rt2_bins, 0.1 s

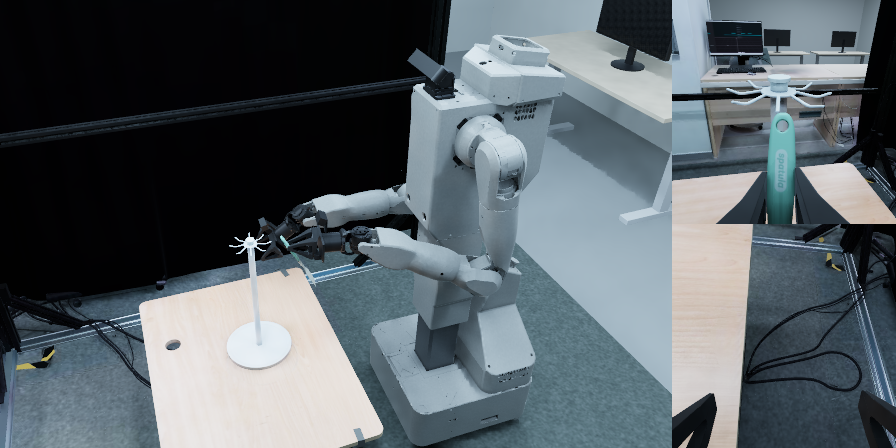R 605 -299 92, 78 -9 -61, 0 -99 14, 89. L 586 103 387, 99 -14 3, -14 -99 2, 17. Base. Camera 923 1507 1447, -26 -78 -56, -95 32 0

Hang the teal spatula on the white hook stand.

0 128 128 128 128 128 128 2 128 129 128 128 128 128 255 128 128 128
